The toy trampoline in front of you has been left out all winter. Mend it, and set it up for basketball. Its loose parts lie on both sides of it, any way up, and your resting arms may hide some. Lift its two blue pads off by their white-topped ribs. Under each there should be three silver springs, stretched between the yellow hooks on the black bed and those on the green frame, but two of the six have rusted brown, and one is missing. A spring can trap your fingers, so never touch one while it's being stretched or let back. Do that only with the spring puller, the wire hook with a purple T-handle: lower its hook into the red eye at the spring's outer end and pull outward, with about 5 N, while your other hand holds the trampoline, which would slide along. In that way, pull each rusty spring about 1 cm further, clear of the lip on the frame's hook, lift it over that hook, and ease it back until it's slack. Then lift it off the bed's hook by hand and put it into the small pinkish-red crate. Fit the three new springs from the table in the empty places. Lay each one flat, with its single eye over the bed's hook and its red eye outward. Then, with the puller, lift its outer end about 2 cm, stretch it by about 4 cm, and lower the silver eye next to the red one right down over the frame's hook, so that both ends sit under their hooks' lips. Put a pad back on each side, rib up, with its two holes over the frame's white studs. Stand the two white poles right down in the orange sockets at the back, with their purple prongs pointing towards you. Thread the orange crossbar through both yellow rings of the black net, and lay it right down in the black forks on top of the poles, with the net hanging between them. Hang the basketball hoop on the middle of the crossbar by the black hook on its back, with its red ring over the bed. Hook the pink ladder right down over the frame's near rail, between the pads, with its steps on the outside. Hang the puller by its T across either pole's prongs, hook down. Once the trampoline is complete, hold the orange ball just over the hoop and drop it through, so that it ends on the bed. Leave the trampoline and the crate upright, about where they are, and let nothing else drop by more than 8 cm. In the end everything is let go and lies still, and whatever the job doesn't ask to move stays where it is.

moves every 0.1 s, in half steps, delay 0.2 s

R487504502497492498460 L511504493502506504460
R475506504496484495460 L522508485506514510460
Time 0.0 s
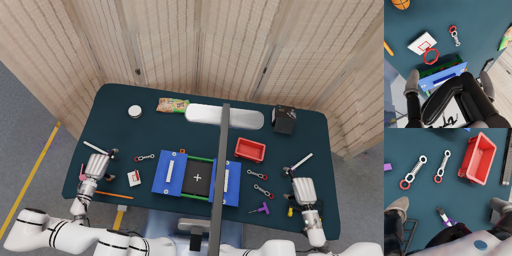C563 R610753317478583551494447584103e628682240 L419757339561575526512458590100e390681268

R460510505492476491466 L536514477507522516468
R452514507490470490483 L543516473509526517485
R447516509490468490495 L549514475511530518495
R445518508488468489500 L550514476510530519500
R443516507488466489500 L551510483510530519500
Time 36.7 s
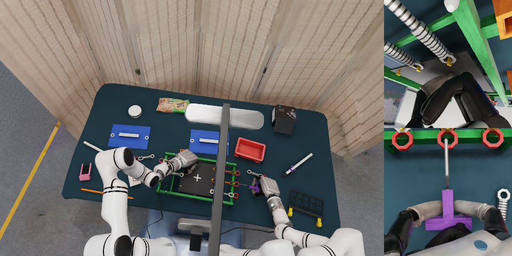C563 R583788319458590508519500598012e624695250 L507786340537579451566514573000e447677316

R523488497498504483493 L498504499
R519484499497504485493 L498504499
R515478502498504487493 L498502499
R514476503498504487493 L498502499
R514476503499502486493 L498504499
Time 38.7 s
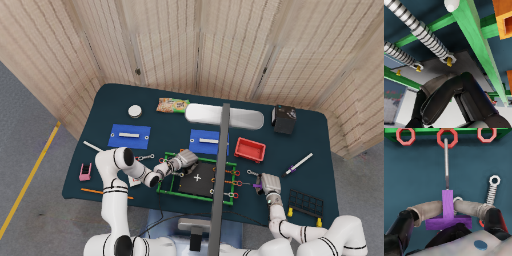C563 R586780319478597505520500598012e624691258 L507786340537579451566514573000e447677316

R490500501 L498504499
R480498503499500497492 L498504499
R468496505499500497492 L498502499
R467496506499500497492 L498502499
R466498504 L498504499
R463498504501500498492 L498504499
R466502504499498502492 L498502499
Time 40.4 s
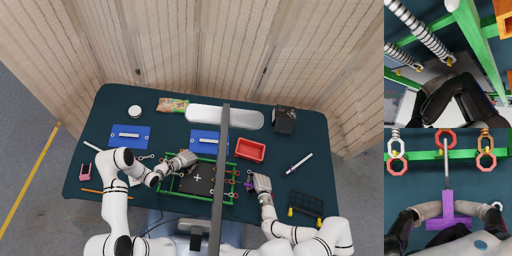C563 R575787322465593509521499598012e621700257 L507786340537579451566514573000e447677316

R478486494500496504492 L498504499
R479476500502496513492 L498502499
R483474502503498520492 L498502499
R482478499503496527492 L498504499
R479478497505494532492 L498504499
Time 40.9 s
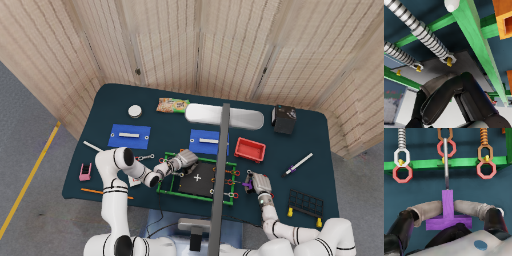C563 R574784322457590510522500598012e622698255 L507786340537579451566514573000e447677316

R485490494502494517492 L498502499
R485498494500494504492 L498502499
R481498496 L498504499
R484498496 L498504499
R484500496 L498502499
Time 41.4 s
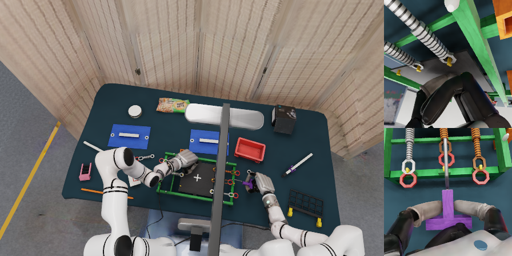C563 R573781322446584511521500598012e624695251 L507786340537579451566514573000e447677316

R484500496 L498502499
R488500498 L498504499
R492500498 L498504499
R496500500 L498502499
L498502499
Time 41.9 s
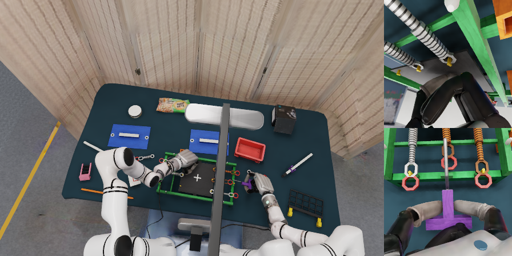C563 R572781322445583510520501598012e624695251 L507786340537579451566514573000e447677316

L498504499
L498504499
L498504499
R515504518501500503492 L498502499
R531508534 L498502499
R541512537502500501492 L498504499
R533512530 L498504499
R526512524 L498504499
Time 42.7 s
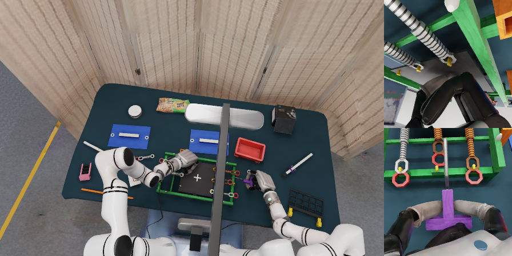C563 R576782327442581511520501598012e624694252 L507786340537579451566514573000e447677316

R519510520501498503492 L498504499
R514508515 L498502499
R510506506 L498502499
R504506505 L498504499
R507508508 L498504499
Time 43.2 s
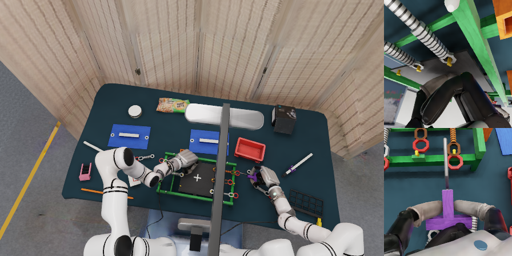C563 R581785331441580511519501598012e624695252 L507786340537579451566514573000e447677316

R509508508 L498504499
R509508508 L498504499
R507508508499500502492 L498504499
R505506507
R502502504 L498504499
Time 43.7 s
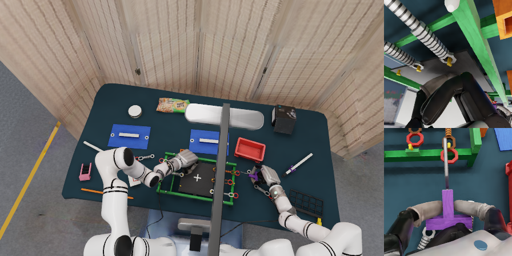C563 R583787334441580511520501598012e624696253 L507786340537579451566514573000e447677316

R500502500 L498502499
L498502499
L498504499
L498504499
L498504499
L498504499
L498504499
R503508499
R503514499 L498504499
R499520497 L498504499
R498522496 L498504499
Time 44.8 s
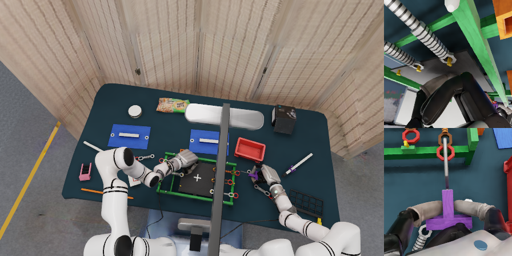C563 R584788334441580511520501598012e623697253 L507786340537579451566514573000e447677316

R500524496 L498504499
R500522496
R502510497500500496492
R505500496499500490492 L498504499
R508492498499502490492
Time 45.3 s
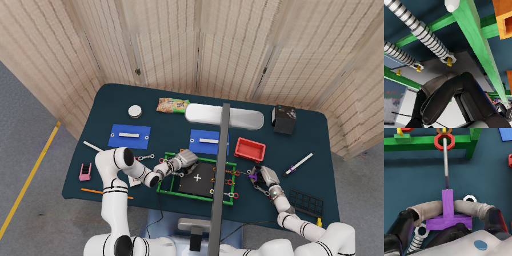C563 R584793334443581511519500598012e622700254 L507786340537579451566514573000e447677316

R511490497497502489492 L498504499
R513490498498502487492 L498504499
R514490499498502487492
R514490499496502486492
R515488497497502485492
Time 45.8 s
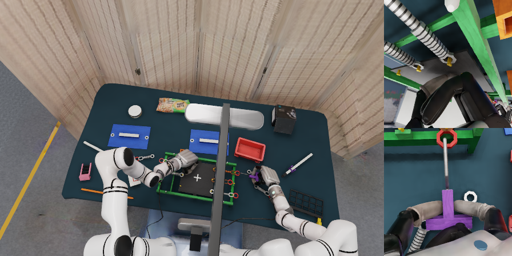C563 R585790333452587509519500598012e622697256 L507786340537579451566514573000e447677316

R515488497497502485492
R519488499497502485492 L498504499
R521486500498502483492 L498504499
R521484500498504483492 L498504499
R518482501497504485492 L498504499
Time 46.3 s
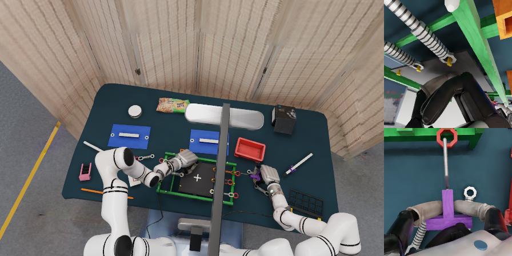C563 R587787333463593507518500598012e622692260 L507786340537579451566514573000e447677316

R515478502498504487492 L498504499
R515478502498504487492 L498504499
R513478501499502486492 L498504499
R513478501500502488492 L498504499
R513480501500504488492 L498504499
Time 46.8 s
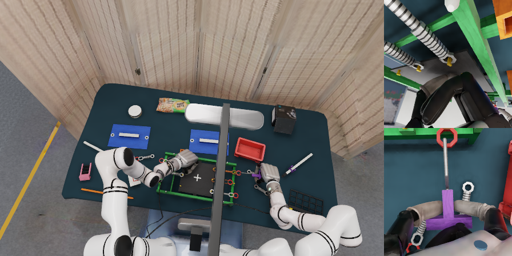C563 R587782333473596505518500598012e622688265 L507786340537579451566514573000e447677316

R516488500500504491492 L498504499
R513496501 L498504499
R516500500 L498504499
R516500500 L498504499
R516500500 L498504499
